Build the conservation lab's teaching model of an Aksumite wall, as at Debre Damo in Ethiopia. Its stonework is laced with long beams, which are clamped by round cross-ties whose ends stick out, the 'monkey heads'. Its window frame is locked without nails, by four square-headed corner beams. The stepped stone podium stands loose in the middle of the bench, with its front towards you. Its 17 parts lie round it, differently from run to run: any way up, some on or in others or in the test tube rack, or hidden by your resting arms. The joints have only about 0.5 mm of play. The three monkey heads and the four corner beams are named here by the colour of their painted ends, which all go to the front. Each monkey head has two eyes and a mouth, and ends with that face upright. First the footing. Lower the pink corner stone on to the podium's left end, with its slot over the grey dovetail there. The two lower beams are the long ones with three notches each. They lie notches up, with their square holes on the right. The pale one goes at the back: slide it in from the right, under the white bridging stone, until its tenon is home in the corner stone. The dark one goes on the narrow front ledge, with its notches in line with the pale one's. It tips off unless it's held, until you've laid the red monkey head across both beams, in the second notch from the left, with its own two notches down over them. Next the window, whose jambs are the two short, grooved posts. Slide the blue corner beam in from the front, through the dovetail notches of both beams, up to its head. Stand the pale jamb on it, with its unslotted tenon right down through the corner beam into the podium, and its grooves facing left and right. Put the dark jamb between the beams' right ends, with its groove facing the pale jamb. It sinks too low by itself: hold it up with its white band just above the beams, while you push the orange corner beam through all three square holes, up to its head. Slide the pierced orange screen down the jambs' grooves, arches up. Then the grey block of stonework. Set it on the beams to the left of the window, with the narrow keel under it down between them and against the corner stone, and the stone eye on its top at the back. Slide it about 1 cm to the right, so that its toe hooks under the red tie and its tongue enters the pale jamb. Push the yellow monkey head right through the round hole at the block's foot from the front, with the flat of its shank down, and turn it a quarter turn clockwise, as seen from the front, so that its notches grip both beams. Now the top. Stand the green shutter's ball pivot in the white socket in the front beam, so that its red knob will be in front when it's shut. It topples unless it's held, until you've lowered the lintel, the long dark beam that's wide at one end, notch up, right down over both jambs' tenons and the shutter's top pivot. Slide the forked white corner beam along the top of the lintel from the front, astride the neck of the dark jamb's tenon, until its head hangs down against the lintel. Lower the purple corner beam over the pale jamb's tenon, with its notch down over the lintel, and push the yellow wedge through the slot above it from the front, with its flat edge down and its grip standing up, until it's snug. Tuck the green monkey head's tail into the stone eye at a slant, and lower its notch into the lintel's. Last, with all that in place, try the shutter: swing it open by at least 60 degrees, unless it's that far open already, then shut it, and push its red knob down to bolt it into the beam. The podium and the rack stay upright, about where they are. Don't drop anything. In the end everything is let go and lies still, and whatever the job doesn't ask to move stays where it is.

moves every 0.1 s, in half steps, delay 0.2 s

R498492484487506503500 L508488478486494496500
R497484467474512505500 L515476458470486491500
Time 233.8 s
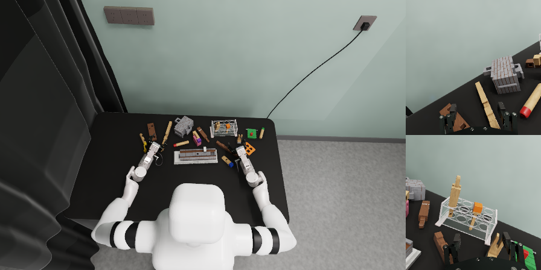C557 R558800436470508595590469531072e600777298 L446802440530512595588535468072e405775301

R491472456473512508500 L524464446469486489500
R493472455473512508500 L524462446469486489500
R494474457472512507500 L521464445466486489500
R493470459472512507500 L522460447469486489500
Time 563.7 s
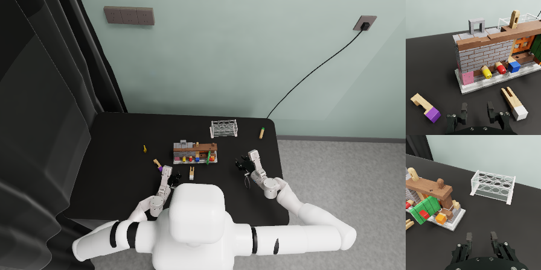C557 R560791402457542580588499548033e633725294 L468806391525542587596499473035e390763285

L450472524500514500500
L432466533502514503500
L453480522502508503500
L452484520500508503500
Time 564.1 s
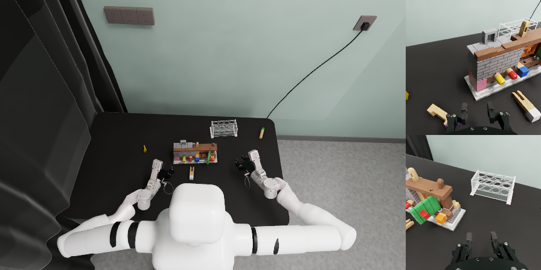C557 R560791402457542580588499548033e633725294 L459801395533542585594499465035e382751287

L446480522498512501500
L434472532502512503500
L453482522500508503500
L460486517500506503500
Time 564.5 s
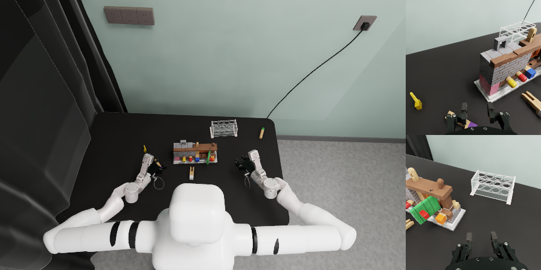C557 R560791402457542580588499548033e633725294 L451797399538542582591499458035e376741288

L466486514501508502500
L462488517501506502500
L470492514498506501500
L476492511
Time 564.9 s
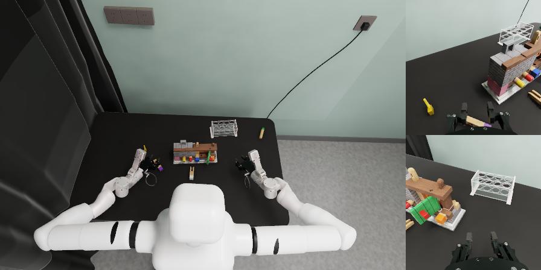C557 R560791402457542580588499548033e633725294 L443794402543542580588499453035e374732290

L480490510501502502500
L485490510
L485492510500502500500
L485492510500504500500
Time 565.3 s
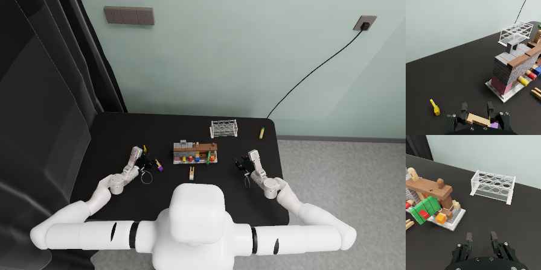C557 R560791402457542580588499548033e633725294 L440793404545543578587500450035e373728290

L483492511
L486494508
L494496505
L497496502
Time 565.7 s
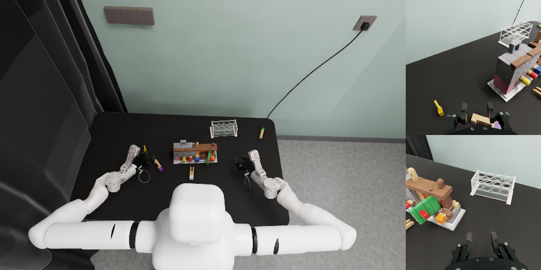C557 R560791402457542580588499548033e633725294 L438792405547543577586500449035e373727291

L498496504
L500498503
hold
hold
hold
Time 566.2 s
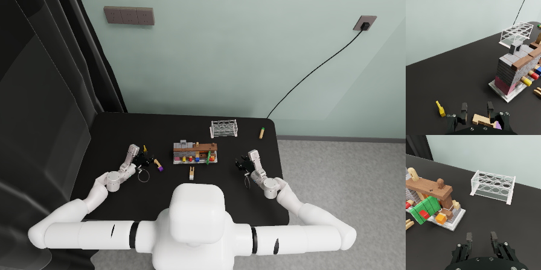C557 R560791402457542580588499548033e633725294 L437791405546543578586500449035e373726291

R485500494501488489500
R470500491505476478500
R464494493507470474500
R463494491507470474500
R464494493509472475500
R463496491507472477500
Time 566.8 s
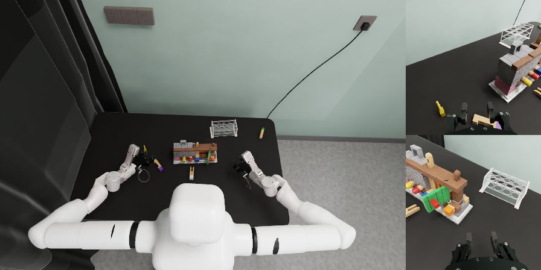C557 R555791400451547573577484562033e633725295 L437791405546543578586500449035e373727291

R463498491506472475500
R462498494507472474500
R461500493507470474500
R461502493507470474500
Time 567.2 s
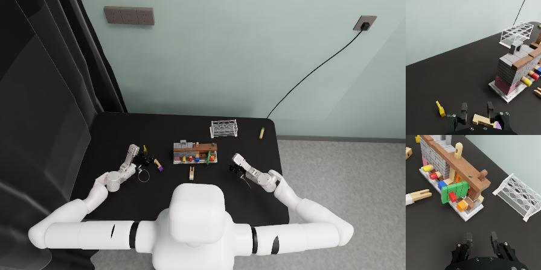C557 R548792398446554565558468575033e632726298 L437791405546543578586500449035e373727291

R464504493509472475500
R463506491507472477500
R461510490506472475500
R463508491507472474500
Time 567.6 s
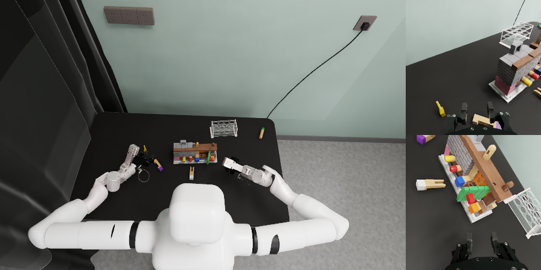C557 R541793396445561556534455583033e631728303 L437791405546543578586500449035e373727291

R463510491507470474500
R463510491507470474500
R465510492506472475500
R464510490505472473500
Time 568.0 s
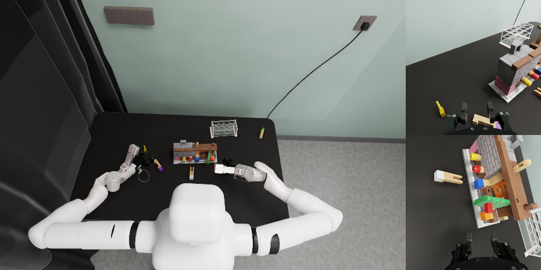C557 R533796393447570547503446584033e628730312 L437791405546543578586500449035e373727291

R465510492506472472500
R464510493507472474500
R464510493507472474500
R463510491507472474500
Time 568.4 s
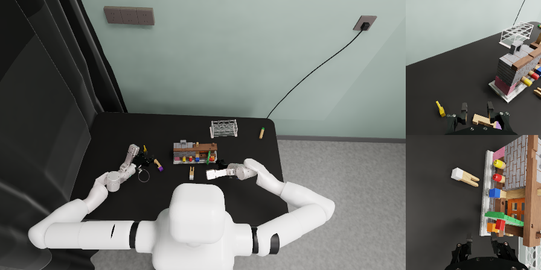C557 R527798391453579540476445580033e623731321 L437791405546543578586500449035e373727291

R463510491507472474500e466504550
R465512492507470474500e463502550
R464510493506472475500
R465510492506472472500
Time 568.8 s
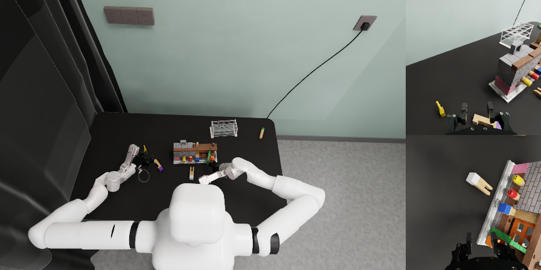C557 R521800389460584535453448571033e617730330 L437791405546543578586500449035e373727291

R464510490506470472500
R464512490507470474500
R465514494507470474500
R465516492506470472500
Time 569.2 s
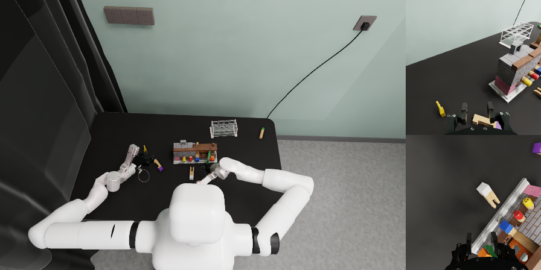C557 R513803387471590532428458554033e607728342 L437791405546543578586500449035e373727291

R467516493507472474500
R465518492507472474500
R465520492508470471500
R464520493508470471500e416464538
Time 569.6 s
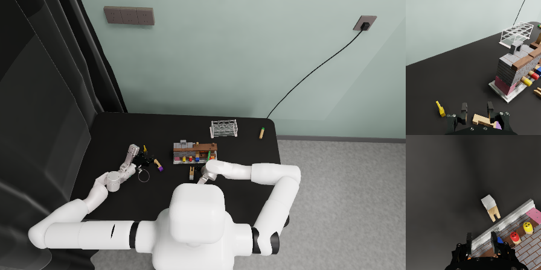C557 R506807385482593531411471536033e594725350 L437791405546543578586500449035e373727291

R468520495507474474500e419460533
R476516499507478479500
R482514496505482483500
R490508500504490489500
